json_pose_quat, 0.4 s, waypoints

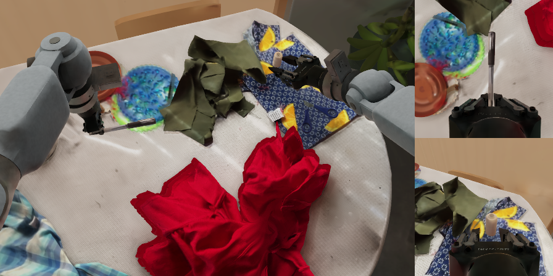R 678 -375 26, 74 34 -57, 42 -91 0, 37. L 622 82 94, 0 -6 -100, -99 11 0, 11. Camera 85 26 1236, 36 -13 -93, -34 -94 0
{"right": {"position": [0.678, -0.375, 0.026], "rotation": [0.098, -0.866, -0.191, -0.452], "gripper": 0.037}, "left": {"position": [0.622, 0.082, 0.094], "rotation": [0.019, 0.668, -0.744, 0.020], "gripper": 0.011}}

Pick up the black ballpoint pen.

{"right": {"position": [0.644, -0.384, 0.061], "rotation": [0.099, -0.865, -0.192, -0.452], "gripper": 0.038}, "left": {"position": [0.618, 0.057, 0.098], "rotation": [0.022, 0.668, -0.743, 0.025], "gripper": 0.000}}
